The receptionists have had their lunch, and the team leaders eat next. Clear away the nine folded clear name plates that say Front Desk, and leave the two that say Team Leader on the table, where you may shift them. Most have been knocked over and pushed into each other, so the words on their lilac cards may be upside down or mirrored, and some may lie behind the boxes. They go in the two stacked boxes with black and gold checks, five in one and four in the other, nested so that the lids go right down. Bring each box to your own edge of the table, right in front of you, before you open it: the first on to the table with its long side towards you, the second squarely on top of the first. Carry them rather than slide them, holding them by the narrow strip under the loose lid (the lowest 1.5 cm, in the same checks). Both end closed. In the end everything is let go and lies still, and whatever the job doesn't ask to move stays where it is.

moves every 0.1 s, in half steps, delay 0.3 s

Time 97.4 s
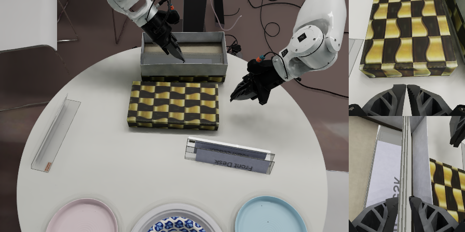C560 R508679401562571466501457410007e404601461 L542685368436577495504509600000e608620444

R501506508
R501506508
R501506508
R501504506
R494494511
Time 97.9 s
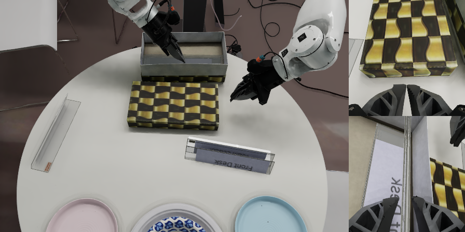C560 R508680401562571466501456410013e404601460 L542685368436577495504509600000e608620444

R485486516
R464460523
R448440527
R435420530
R431412532
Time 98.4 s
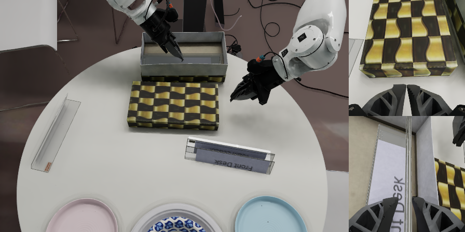C560 R506678404562572467501457410013e403599464 L542685368436577495504509600000e608620444

R460444514
R492480501
R501494498
R500496497
R500496497
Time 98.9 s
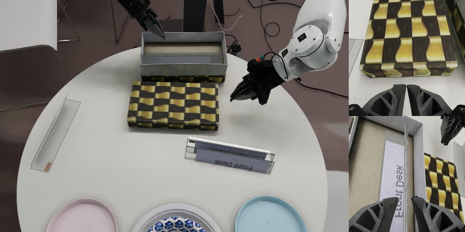C560 R493664410561572467501457410013e397588482 L542685368436577495504509600000e608620444

R500496497
R500496497
hold
hold
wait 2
L504478475492502491514
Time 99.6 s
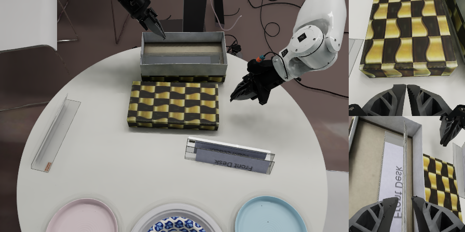C560 R493663410562571467501457410013e397588482 L542685368436577495504509600000e608619444

L509458451481502482507
L504442440476504479505
L506444444476504479500
L506444441476502479500
L506444441477502477500
L504456447479502481506
L504470457482502484506
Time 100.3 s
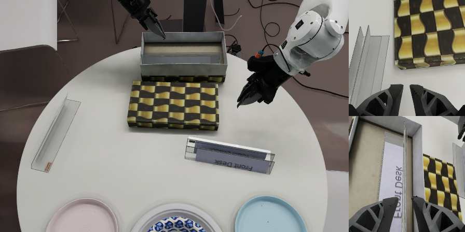C560 R493663410562571467501457410013e397588482 L545675356449585483508524597006e607614440

L505482468487502487500
L501488480492502494500
L502502484494500495500
L502510484493500492500
L504510485495500493500
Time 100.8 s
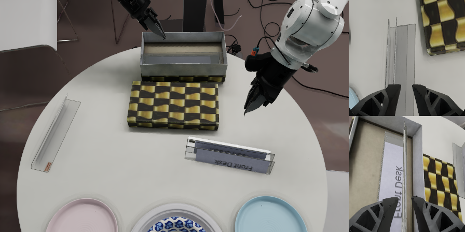C560 R493663410562571467501457410013e397588482 L546667345462588471514537592012e605609435

L504508485494500495500
L504508485494500495500
L500510490497500495500
L502510488497500495500
L502504491
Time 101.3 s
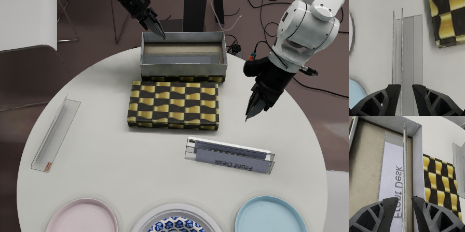C560 R493663410562571467501457410013e397588482 L547669341466588466516541590012e603609434

L502500497
hold
hold
hold
L492524488
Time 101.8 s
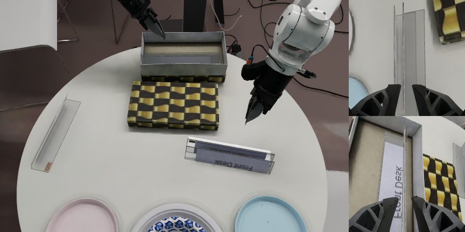C560 R493663410562571467501457410013e397588482 L547670340468588464518542589012e601609433

L482550478
L476566476
L480568477
L482566478
L483564479
L488554486
L495542491
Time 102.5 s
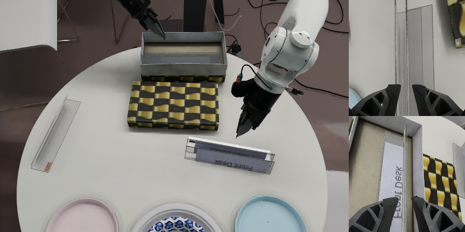C560 R493663410562571467501457410013e397588482 L541682334468587464518543588012e592612430

L501530496
L501522498
L502518497500500500495
L499518494500500500495
L501510496500500500491
